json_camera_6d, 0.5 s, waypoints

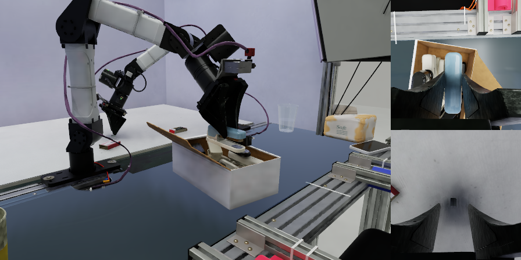R -329 -5 1201, -47 88 2, -39 -23 89, 52. L 79 0 675, 49 78 -39, -75 15 -64, 28. Camera 331, 0 -97 -25
{"right": {"position": [-0.329, -0.005, 1.201], "rotation": [-0.790, -0.412, -0.455, -0.392, -0.232, 0.890], "gripper": 0.052}, "left": {"position": [0.079, 0.000, 0.675], "rotation": [0.438, -0.610, -0.660, -0.751, 0.155, -0.642], "gripper": 0.028}}

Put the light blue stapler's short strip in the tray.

{"right": {"position": [-0.324, 0.019, 1.205], "rotation": [-0.798, -0.418, -0.434, -0.372, -0.225, 0.900], "gripper": 0.051}, "left": {"position": [0.079, 0.000, 0.675], "rotation": [0.438, -0.610, -0.660, -0.751, 0.155, -0.642], "gripper": 0.000}}
